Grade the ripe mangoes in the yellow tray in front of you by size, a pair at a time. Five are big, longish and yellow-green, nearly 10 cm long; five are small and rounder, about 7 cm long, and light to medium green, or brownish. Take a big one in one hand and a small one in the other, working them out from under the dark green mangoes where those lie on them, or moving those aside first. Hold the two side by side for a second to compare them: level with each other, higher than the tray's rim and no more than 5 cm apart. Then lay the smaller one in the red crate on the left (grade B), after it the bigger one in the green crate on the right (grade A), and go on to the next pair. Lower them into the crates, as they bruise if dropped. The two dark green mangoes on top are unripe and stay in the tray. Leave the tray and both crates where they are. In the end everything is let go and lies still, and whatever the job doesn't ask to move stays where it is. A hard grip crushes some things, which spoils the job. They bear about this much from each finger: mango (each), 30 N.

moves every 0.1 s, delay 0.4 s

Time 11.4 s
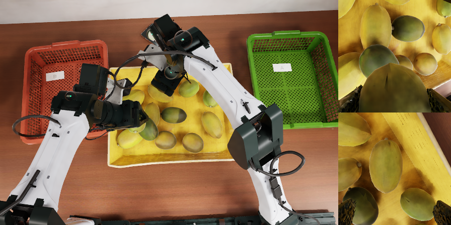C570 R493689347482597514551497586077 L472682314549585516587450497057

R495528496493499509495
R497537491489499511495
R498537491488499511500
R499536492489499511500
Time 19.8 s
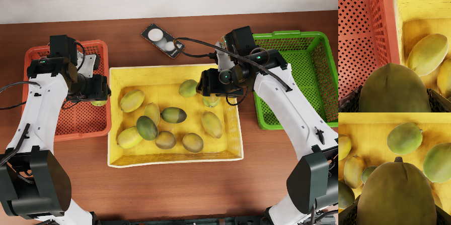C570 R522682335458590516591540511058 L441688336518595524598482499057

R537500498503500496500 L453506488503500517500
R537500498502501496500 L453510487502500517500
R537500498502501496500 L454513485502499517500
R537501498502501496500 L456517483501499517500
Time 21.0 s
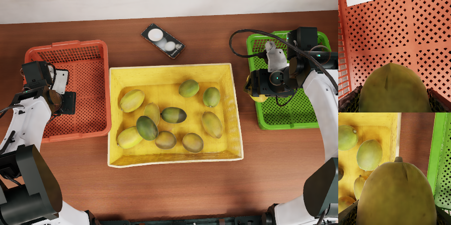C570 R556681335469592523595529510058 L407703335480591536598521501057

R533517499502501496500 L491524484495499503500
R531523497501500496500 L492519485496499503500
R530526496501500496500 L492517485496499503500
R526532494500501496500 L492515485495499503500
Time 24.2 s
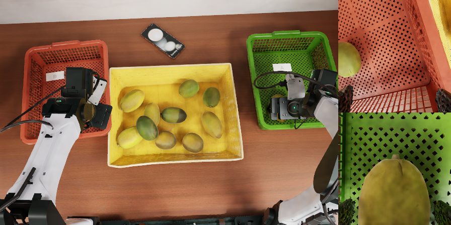C570 R584716333483594531599515509078 L436690324482592536594527477078

R506460505507485496500 L534494511502504500500
R505462502506483495500 L535493511502504500500
R502464500506481495500 L535494510502504500500
R501463501506481495500 L536494510502504500500
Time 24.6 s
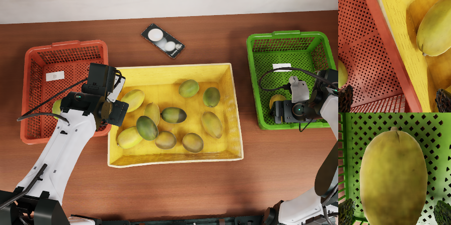C570 R585712328481595524598517509078 L448688326485591538592527471078

R499463501506481495500 L536493510502504500500
R497464502507481495500 L536493510502504500500
R493466503507481495500 L535494510502504500500
R489467503506480495500 L536494510502504500500
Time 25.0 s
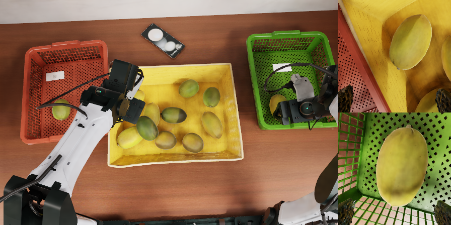C570 R585704325480596521596515524078 L459689329488591540589527464078

R485470505505480495500 L536494510502504500500
R481472506505480495500 L536494509502504500500
R479476507505481494500 L536494509502504499500
R479479508505481494500 L537495509502504499500
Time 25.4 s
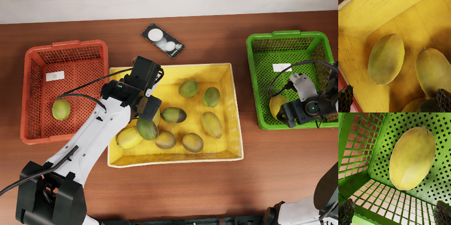C570 R584697323479596518590513541078 L471688332491591540586528457078

R479482509504482494500 L537495509502504500500
R479484509504482494500 L537495509501505500500
R487487508503488495500 L525495506502503500500
R487491507502488496500 L523495506502503499500
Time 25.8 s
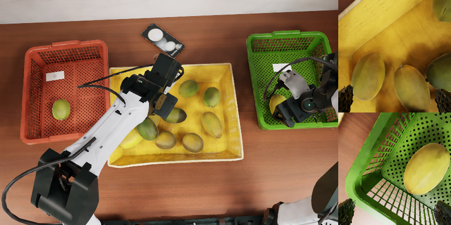C570 R577692323478596514580510558078 L483688335494591541583528451078

R488493508502488496500 L522495506502503499500
R488495507502488496500 L521495506502503500500
R490497507501487496500 L518496503501504500500
R492498506500485496500 L515496503501505500500
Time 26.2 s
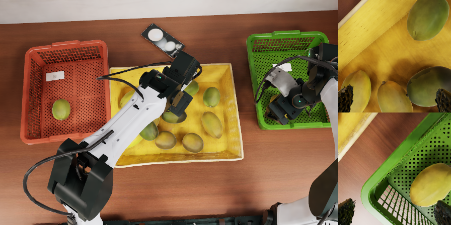C570 R571689325479597513570506571078 L493689337496591542580528446078

R491498507500483495500 L514495503501506500500
R490498507500482495500 L516496502500508500500
R491498507500482495500 L517497502500509500500
R492498506500483495500 L517497501500509500500
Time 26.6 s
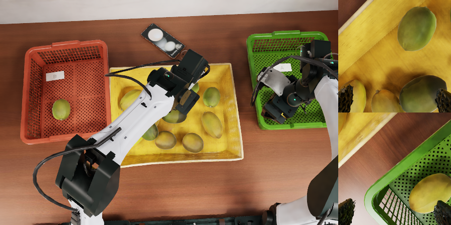C570 R567688326480597511561504579078 L498689339498591542578528444078

R494498506501486496500 L514497500500508500500
R493498506501488497500 L515496500500507499500
R493498506501489497500 L516496500500507499500
R493498505500491497500 L515497500500506499500
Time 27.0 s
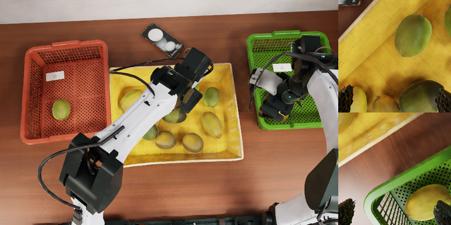C570 R564688327482598506547503588078 L500688340499590543575529441078

R496498505500494497500 L512498499500505499500
R498498505500496498500 L510497499500503499500
R499498504 L509497499500503499500
R498498504 L509497500
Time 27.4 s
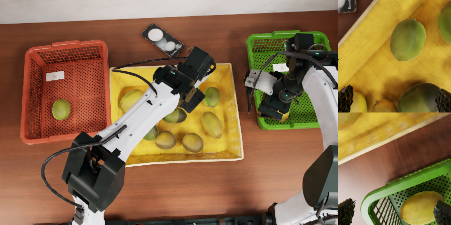C570 R562688327483598505536502593078 L503688340501590543572529437078

R498497503 L508497499
R499498503 L506497499
L504499499
L502499500
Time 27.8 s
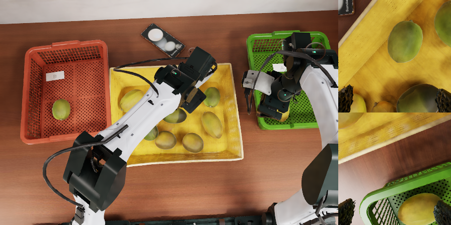C570 R562688328484599504533502594078 L504688340502590543571529436078

hold
hold
hold
hold
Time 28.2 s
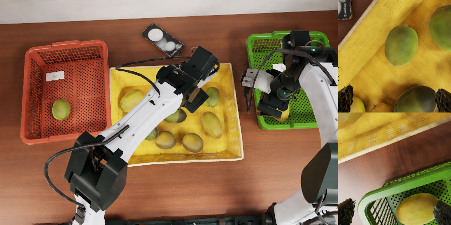C570 R562688329485599504532501595078 L505687340503590543570529435078

L501508504498501499500
L503515508497502497500
L504525511495503496500
L504529514494503494500
L501530516493503494500
L500529517494502493500
L502527517496502495500
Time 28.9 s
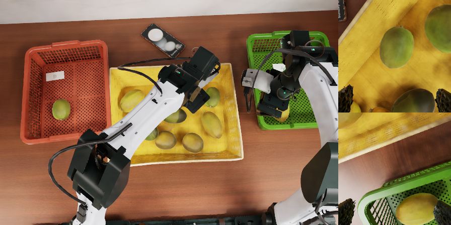C570 R562688329485599504532501595078 L507691341505591541569526432078

L503527516498501496500
L502523515
L500519513
L498513512
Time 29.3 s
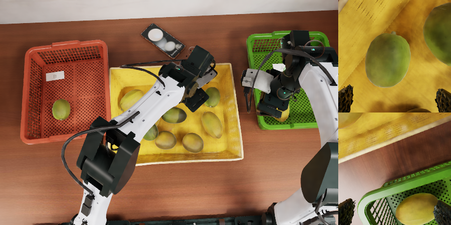C570 R562688329485599504532501595078 L509701345511593534567518428078

L498512510
L498511509
L498510508
L498507510
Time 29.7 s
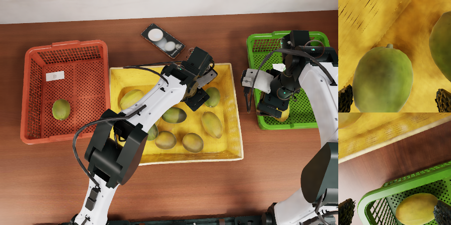C570 R562688329485599504532501595078 L511709348513594533567516427078

L499505511
L498502510501499499495
L496501508501499499495
L495501506501498499492
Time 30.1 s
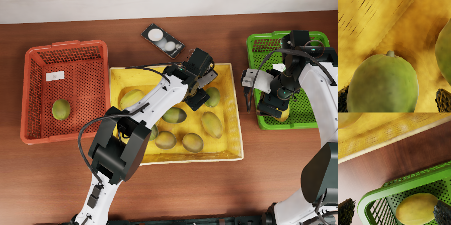C570 R562688329485599504532501595078 L511713349513594532567515427078

L495501505500498499492
L495501505500498499492
L495501505500498499492
L496502504500499499492
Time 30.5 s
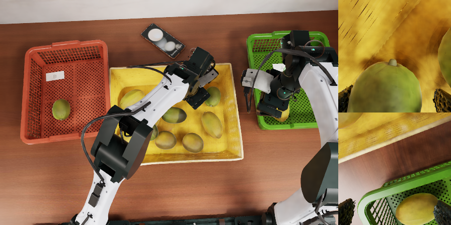C570 R562688329485599504532501595078 L512713350514594532566516427072

L497502503500499500492
L498501501500499500492
L498501501500499500495
L498501501500500500495
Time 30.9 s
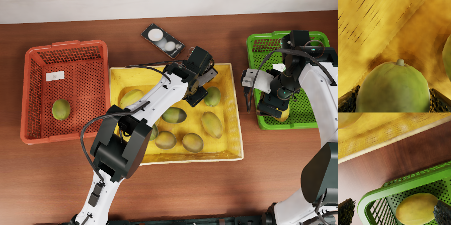C570 R562688329485599504532501595078 L512713351514593533567516427060

R491500500 L500493505500500500506
R482500499 L501485509
R474500499 L491473508
R472500498 L483463505501499499500
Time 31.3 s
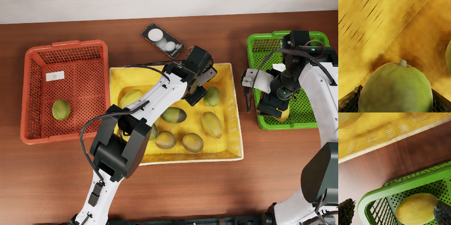C570 R562688329485599504532501595078 L511713351514593533567515427057

R479500498500504500500 L483462503
R477500500501504500500 L480453502502496494500
R474501500501504500500 L478444500502494490500
R468501499500504499500 L474441497501491487500
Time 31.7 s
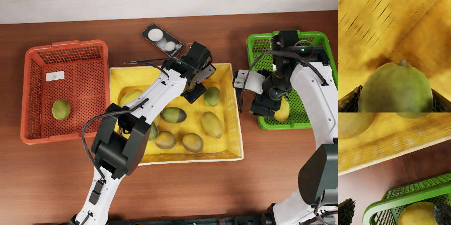C570 R555688328485599503528502596078 L509712353512595530568514428057

R468501499500504499500 L470447493499489487500
R468501502501505499500 L470458489496488488500
R469501503501505499500 L472466486494489488500
R468500503501505499500 L473468487495489487500
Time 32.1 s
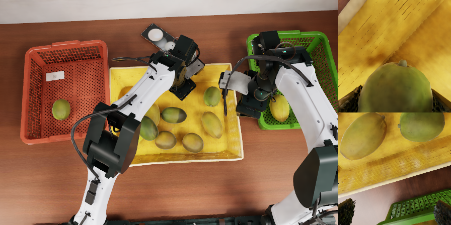C570 R545688327484599502528502596078 L501707353513596527572509431057

R468500504501505499500 L474466488495488487500
R468500504501505500500 L474464489495488487500
R468500504502505500500 L475464490496488487500
R468500504502505500500 L476464491496488487500
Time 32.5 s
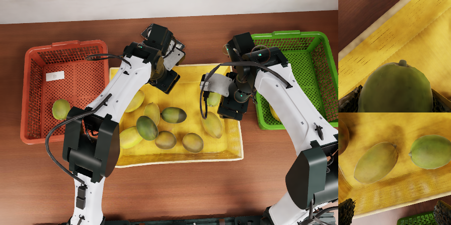C570 R534688326485599502527502596078 L489700353519595523581499441057

R467500504501505499500 L476464490496488487500
R479500504501505499500 L487467492499492490500
R482501503501505499500 L491466494500492489500
R485500502501505499500 L492466494500492489500
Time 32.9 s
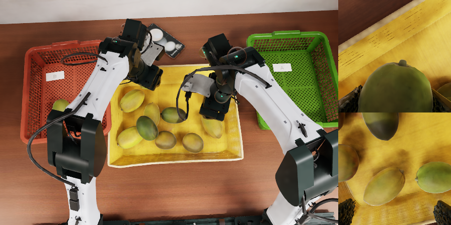C570 R522688326485599502527502596078 L477695351525595519587486454057

R486500503501504499500 L495466494500493490500
R489501502500504499500 L495466497501492490500
R492501502500504499500 L498465498500490489500
R492500502501503499500 L499465498500489488500
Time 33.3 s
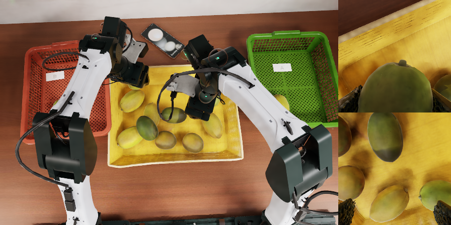C570 R513688326485599503528502596078 L470693350531594515590476465057

R491500501 L498465498499487488500
R492500502 L498467498498488488500
R493501502 L499466498498488488500
R496501502 L501468499501491490500
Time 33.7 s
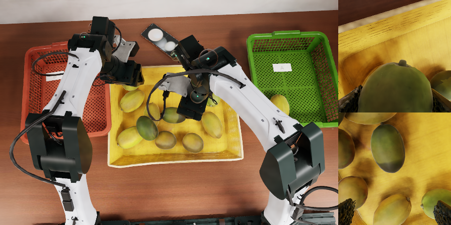C570 R508689327485599503530502596078 L466692349536592513591467475057

R495501501 L501471498500492491500
R494500502 L501472497500493491500
R495501502 L501472497501494492500
R498501502 L503473499502496494500
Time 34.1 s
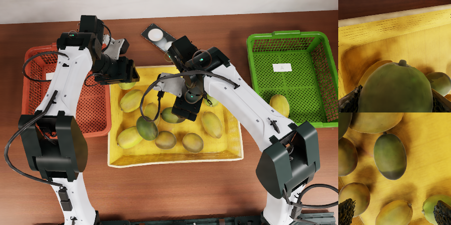C570 R505688327485599504529501596078 L463690349543590512590458489058

R501501502 L505474498503498496500
R501500502 L507475498504499497500
R501500502 L506477498504499497500
R501501502 L506477498504499497500
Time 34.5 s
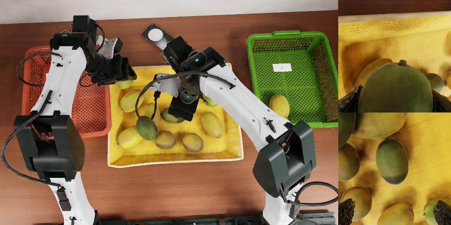C570 R503688326485599504530501596079 L461689349547588512588453497058

R501501501 L506478498504500498500
L505482498504500498500
L503490499
L501498499
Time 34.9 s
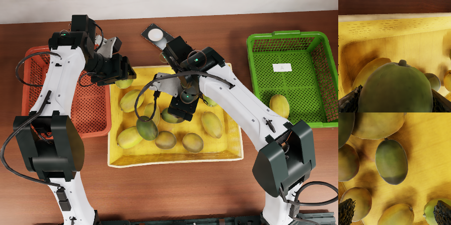C570 R503688327485599504530501595079 L462688349548587513588452498058

L500503500
L500504500
L500504500
L500504500
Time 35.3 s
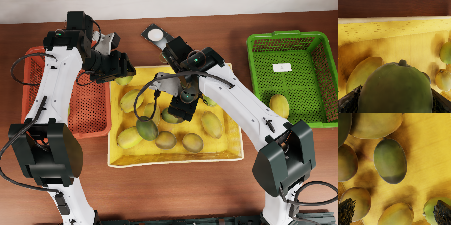C570 R503688327486599504532500595079 L462682349549585517587450497058

L499504500
L499504500
L500504499
L500504499
L500504499
L500504498
L500504498
L500503499
hold
